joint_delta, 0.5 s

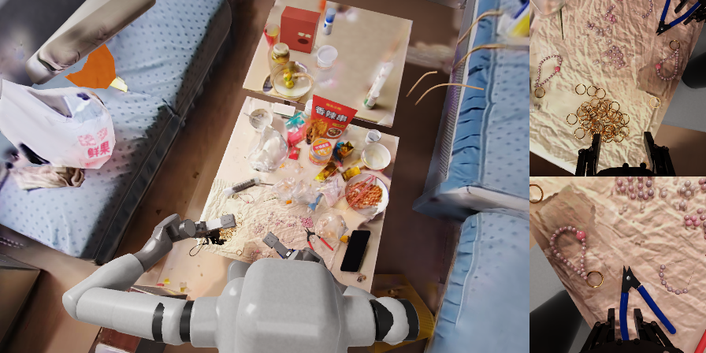R joints -9 22 -51 -98 14 61 -10, 192 -43 29, 17 17 -97, 72 -69 0, 24. L joints -18 67 62 -106 -15 25 -34, 282 212 126, 9 -42 -90, -98 -21 0, 57. Camera 61 29 1389, 34 1 -94, -1 -100 -1

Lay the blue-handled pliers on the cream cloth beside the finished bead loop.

R466617560345531498533546
